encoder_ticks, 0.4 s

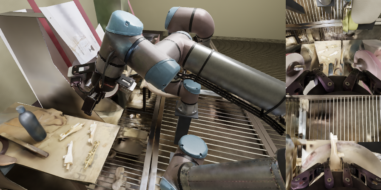R joints -14 -89 138 -139 -90 -104, 44 -616 29, 0 0 -100, -2 100 0, 40. L joints 71 -126 111 -102 -81 -14, 376 290 416, 47 1 -88, 2 100 2, 88. Camera 112 627 768, 20 -76 -62, -97 -24 -1
1892,1037,3619,465,1020,863,40,2856,617,3316,893,1131,1885,88

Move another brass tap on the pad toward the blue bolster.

1893,1041,3623,457,1020,865,55,2856,617,3316,893,1131,1885,88
